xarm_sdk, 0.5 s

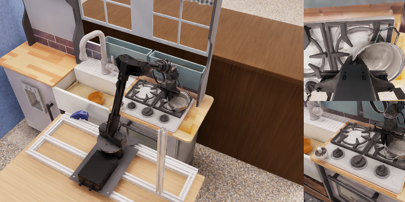R 338 -72 40, 1 -2 -100, -8 -100 2, 8. Camera -512 -405 905, 64 31 -70, 45 -89 1
arm.set_servo_cartesian([338.1, -71.5, 40.1, 179.0, -0.4, -4.6])
arm.set_gripper_position(126)

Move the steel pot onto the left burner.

arm.set_servo_cartesian([334.9, -70.5, 74.4, 179.1, -0.1, -4.5])
arm.set_gripper_position(0)
